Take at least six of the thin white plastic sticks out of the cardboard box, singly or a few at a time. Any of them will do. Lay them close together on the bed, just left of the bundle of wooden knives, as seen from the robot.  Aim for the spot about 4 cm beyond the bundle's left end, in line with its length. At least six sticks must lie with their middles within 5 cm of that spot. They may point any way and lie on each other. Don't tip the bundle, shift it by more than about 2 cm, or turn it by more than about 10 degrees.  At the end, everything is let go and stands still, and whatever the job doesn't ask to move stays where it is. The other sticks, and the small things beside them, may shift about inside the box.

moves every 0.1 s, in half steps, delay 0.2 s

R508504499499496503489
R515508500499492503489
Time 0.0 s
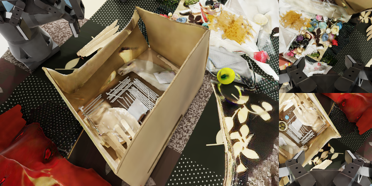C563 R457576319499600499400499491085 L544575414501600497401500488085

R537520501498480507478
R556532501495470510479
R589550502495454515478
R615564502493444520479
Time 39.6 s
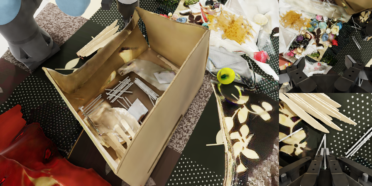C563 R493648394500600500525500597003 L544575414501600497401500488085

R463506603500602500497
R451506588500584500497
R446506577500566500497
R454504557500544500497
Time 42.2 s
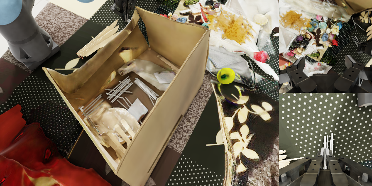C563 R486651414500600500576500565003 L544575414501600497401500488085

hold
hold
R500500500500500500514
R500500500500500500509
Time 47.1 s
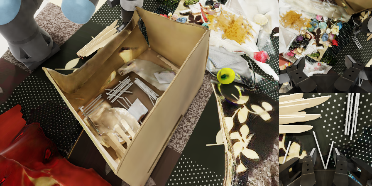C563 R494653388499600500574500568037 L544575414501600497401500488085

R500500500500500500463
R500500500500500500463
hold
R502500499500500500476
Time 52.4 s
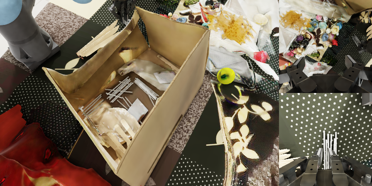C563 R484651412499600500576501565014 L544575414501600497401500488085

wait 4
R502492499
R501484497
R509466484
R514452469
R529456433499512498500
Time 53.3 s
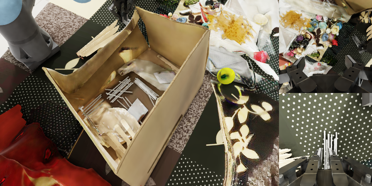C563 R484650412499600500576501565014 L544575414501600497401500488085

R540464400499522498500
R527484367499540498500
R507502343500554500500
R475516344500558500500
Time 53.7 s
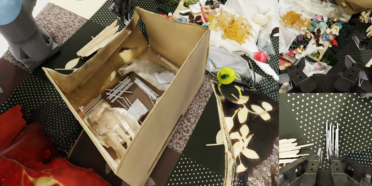C563 R487645404500600500579500561014 L544575414501600497401500488085

R447524355500558500500
R437526379500546500500
R435526401500534500500
R445522427500520500500
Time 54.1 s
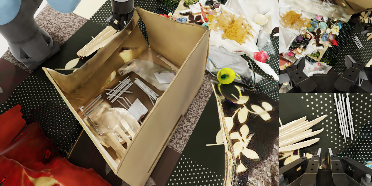C563 R484647386500600500591500541014 L544575414501600497401500488085

R457516446500512500500
R472512466500506500500
R483506479
R491504488
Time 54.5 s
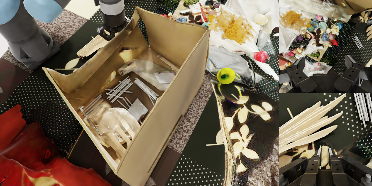C563 R478649377499600500594500534014 L544575414501600497401500488085

R495502493
R497502497
hold
hold
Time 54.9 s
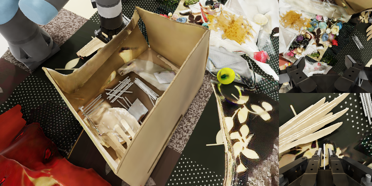C563 R477649376499600500594500533014 L544575414501600497401500488085

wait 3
R500504500
R500508500
R499514498
R498520501
R498520501
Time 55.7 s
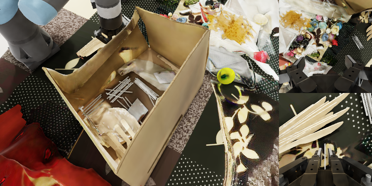C563 R477650376500600500594500533014 L544575414501600497401500488085

R498518501
R498514501
R500510500
R500506500
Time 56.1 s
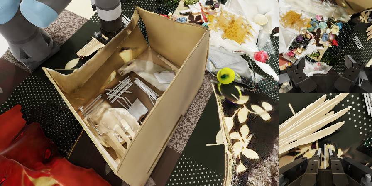C563 R477652376500600500594500533014 L544575414501600497401500488085

R500504500
hold
hold
hold
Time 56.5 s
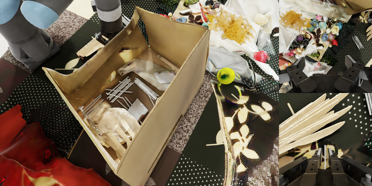C563 R477653376499600500594500533014 L544575414501600497401500488085

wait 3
R500500500500500500487
R500500500500500500487
R500500500500500500487
hold
hold
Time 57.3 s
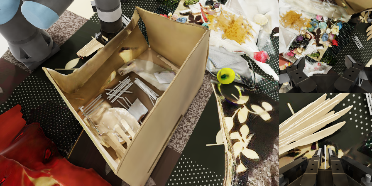C563 R477653376499600500594500533002 L544575414501600497401500488085

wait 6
R501494502
R502488506
R509478518
R517468528
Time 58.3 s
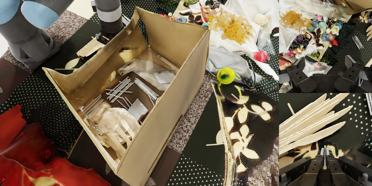C563 R477653376499600500594501533003 L544575414501600497401500488085

R538470547
R553474565
R573480587
R587484606
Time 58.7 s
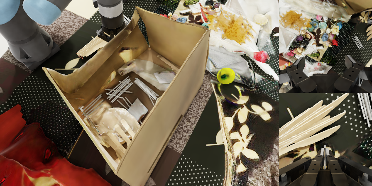C563 R479650380499600500594501533003 L544575414501600497401500488085

R583488624500492500497
R576492640500482500497
R548498649500464500497
R523502652500450500497
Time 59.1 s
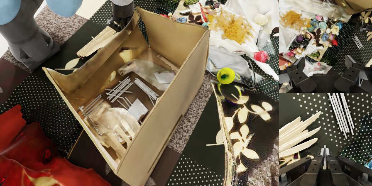C563 R489648392499600500594501534003 L544575414501600497401500488085

R495506640500446500497
R477508627500444500497
R470508604500454500497
R468506588500464500497
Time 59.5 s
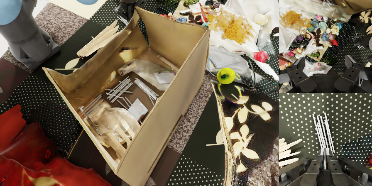C563 R491648410499600500585501552003 L544575414501600497401500488085

R474504566501476497497
R480502549501486497497
R488502530501492497497
R492502518
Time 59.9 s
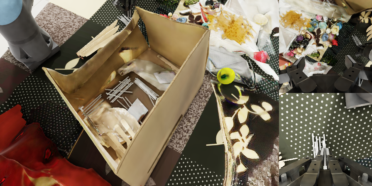C563 R488649419500600500577500564003 L544575414501600497401500488085

R495502510
R496502506
R497500503
hold
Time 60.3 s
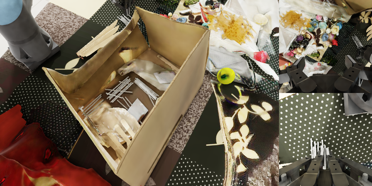C563 R487649421500600500576500565003 L544575414501600497401500488085

hold
hold
hold
hold
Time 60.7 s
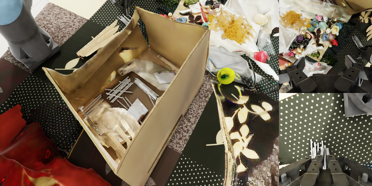C563 R487649422500600500576500565003 L544575414501600497401500488085

R502506499
R502512499
R502516499
R500518500
R500514500
R500510500
R500506500
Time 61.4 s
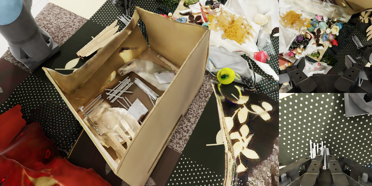C563 R487651422500600500576500565003 L544575414501600497401500488085

R500504500
hold
hold
R500500500498500501514
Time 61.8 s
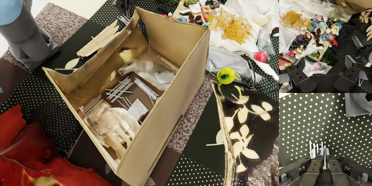C563 R487652422500600500576500565003 L544575414501600497401500488085

R500500500500500500511
R500500500500500500511
R502498499500500500511
hold
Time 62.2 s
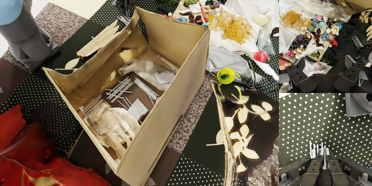C563 R487652422500600500576500565014 L544575414501600497401500488085

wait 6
R500492500
R500486500
R501466497
R501446497
